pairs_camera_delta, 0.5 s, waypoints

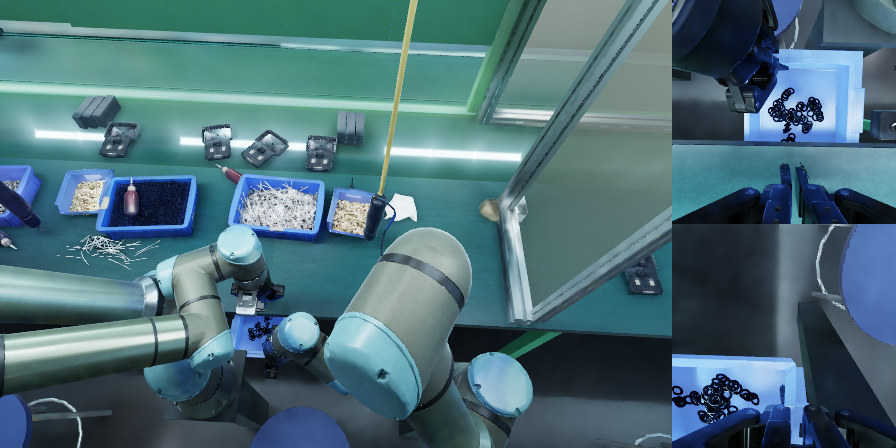R -178 345 1025, -35 44 83, -5 87 -49, 7. L -187 195 1003, -2 51 86, -100 -5 1, 6. Camera 1002, 1 -51 -86

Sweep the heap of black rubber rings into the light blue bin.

R: position x=+0 y=+0 z=+0 rotation rx=+0.0 ry=-0.1 rz=+0.0 grip=-7 | L: position x=-62 y=-57 z=+41 rotation rx=+0.4 ry=-12.1 rz=-20.0 grip=+1
